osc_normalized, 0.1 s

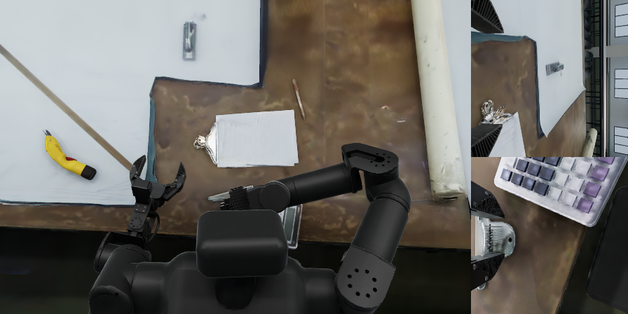R 256 19 21, 23 8 -97, -31 95 0, 48. L 367 229 139, 95 -14 -29, -15 -99 -1, 108. Camera 16 -5 1255, 30 2 -95, 5 -100 -1

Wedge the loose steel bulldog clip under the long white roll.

[0.004, -0.026, 0.088, 0.004, 0.003, -0.021, 0.90, 0.000, 0.000, 0.000, 0.000, 0.000, 0.000, -1.00]
